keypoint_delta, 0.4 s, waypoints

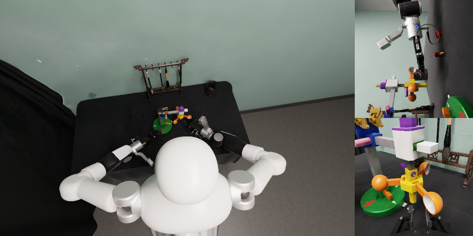R 41 1180 545, -77 14 62, 63 7 77, 22. L -145 1139 445, 80 6 59, -5 100 -4, 40. Camera 1267, -2 90 43, 100 2 0

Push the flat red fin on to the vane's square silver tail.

R558499508498495494489493490 L488495491501500499499490498
